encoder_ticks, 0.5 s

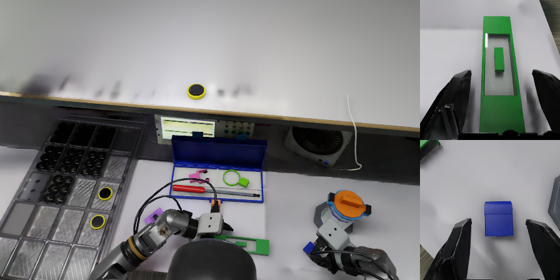R joints 24 -78 -19 -22 42 37 47, 208 -254 46, 35 36 -86, 71 -70 0, 49. L joints -28 40 -32 -25 -21 39 -55, 211 -24 40, -2 -87 -50, -100 1 2, 54. Camera -23 10 820, 57 5 -82, 10 -99 1
2324,1163,1834,1798,2523,2471,2584,49,1735,2501,1687,1768,1814,2487,1426,54

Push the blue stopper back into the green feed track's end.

2287,1187,1918,1815,2499,2446,2550,48,1743,2470,1647,1814,1850,2443,1444,54
